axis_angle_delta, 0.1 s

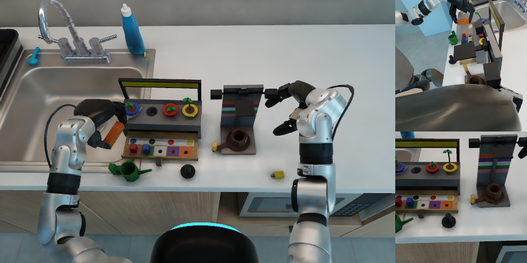R 389 -145 158, -18 86 -48, 96 5 -27, 93, tips -44 27 119, -49 131 116, -61 44 48. L 363 238 96, -15 -41 -90, 94 -35 1, 67, tips 43 46 124, 46 122 118, 60 45 47. Camera 2 -2 722, 51 4 -86, 5 -100 -2

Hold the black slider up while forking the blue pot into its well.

right position: 0.0 0.0 0.0; rotation: 0.09 -1.00 0.04 0.1; gripper: 9.6; thumb: 0.0 0.1 0.0; index: 0.0 0.0 0.0
left position: -0.2 0.0 -0.2; rotation: 0.59 0.81 -0.02 0.4; gripper: 5.4; thumb: 0.0 0.1 0.0; index: 0.0 0.0 0.0
